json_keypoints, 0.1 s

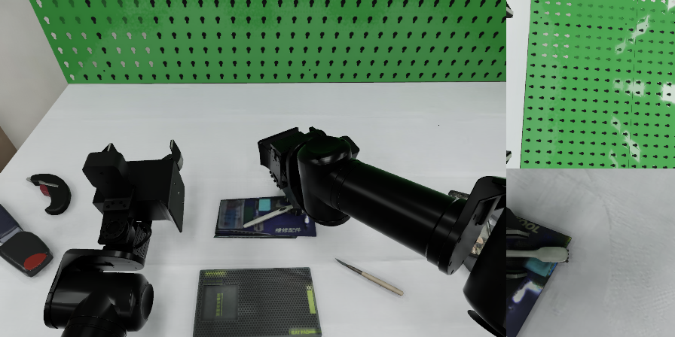R 572 -83 21, 16 -7 -98, -91 -41 -12, 32. L 593 224 198, 99 3 16, 2 -100 4, 108. Camera 131 26 580, 70 -2 -71, -2 -100 1
{"right": {"points": [552.7, -74.6, 139.3, 595.8, -72.5, 24.3, 548.3, -93.8, 18.1]}, "left": {"points": [474.2, 220.6, 178.8, 594.2, 160.3, 200.4, 591.2, 288.2, 194.7]}}

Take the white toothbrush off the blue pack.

{"right": {"points": [552.6, -74.1, 139.6, 595.5, -72.6, 24.6, 548.7, -93.5, 18.5]}}
